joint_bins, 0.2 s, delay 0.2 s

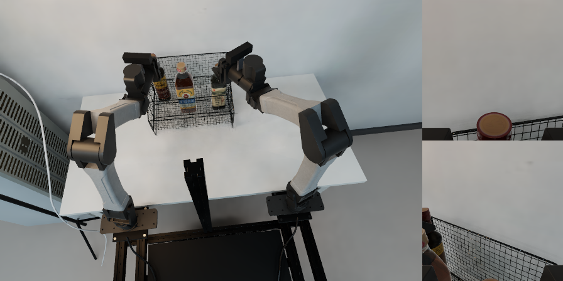R joints 22 97 63 31 -11 0, 478 -72 268, 83 55 -5, 55 -84 -2, 31. L joints -13 109 68 41 -1 -1, 560 174 238, 98 -21 1, -21 -98 1, 26. Camera -178 1 893, 49 -3 -87, -10 -100 -2

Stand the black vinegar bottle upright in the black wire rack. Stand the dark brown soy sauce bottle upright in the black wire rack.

128 128 128 128 128 127 183 128 128 128 131 128 128 169
